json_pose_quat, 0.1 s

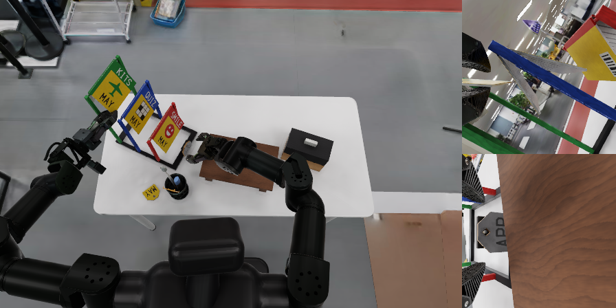R 559 115 78, 31 62 -72, -90 43 -2, 78. L 602 384 299, 88 -47 -11, 36 79 -50, 20. Camera 35 -48 1315, 37 -1 -93, 2 -100 2
{"right": {"position": [0.559, 0.115, 0.078], "rotation": [0.321, -0.496, 0.783, 0.193], "gripper": 0.078}, "left": {"position": [0.602, 0.384, 0.299], "rotation": [0.581, -0.013, 0.746, -0.325], "gripper": 0.020}}

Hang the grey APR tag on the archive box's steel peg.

{"right": {"position": [0.565, 0.129, 0.062], "rotation": [0.318, -0.493, 0.787, 0.190]}, "left": {"rotation": [0.581, -0.013, 0.746, -0.324]}}
